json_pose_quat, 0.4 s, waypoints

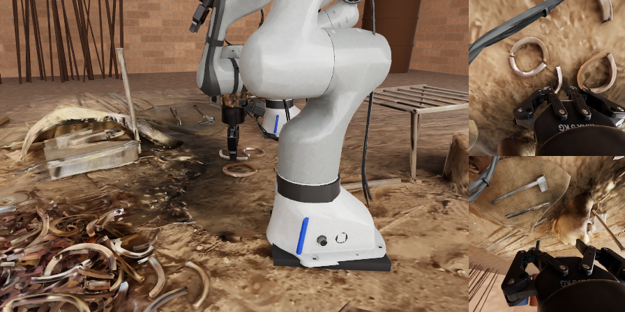R 354 -431 406, 50 1 -86, -2 100 0, 88. L 166 -52 16, 0 0 -100, 2 100 0, 32. Camera 98 936 383, 6 -94 -35, -100 -6 0
{"right": {"position": [0.354, -0.431, 0.406], "rotation": [0.262, -0.012, 0.965, 0.001], "gripper": 0.088}, "left": {"position": [0.166, -0.052, 0.016], "rotation": [0.000, 0.011, 1.000, 0.001], "gripper": 0.032}}

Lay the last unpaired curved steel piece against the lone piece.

{"left": {"position": [0.167, -0.053, 0.014], "rotation": [0.001, 0.011, 1.000, 0.001], "gripper": 0.000}}
